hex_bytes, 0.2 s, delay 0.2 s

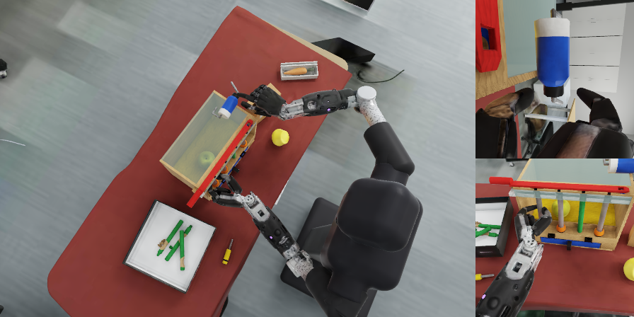R 14 1150 483, -87 27 41, -23 -96 16, 49, tips 19 4 142, 22 76 147, 4 36 87, -12 31 84, -31 30 83. L -89 1256 227, -67 -11 74, -74 -2 -67, 14, tips 14 24 139, 12 63 144, 15 37 84, 30 31 80, 47 27 75. Camera 1409, 0 97 23, 100 0 0

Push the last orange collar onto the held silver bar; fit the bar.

8008008008008008007368008008008008008008008008008008008008008008008487F97F9800800800FFF800800800800800800800800800800800800800800800
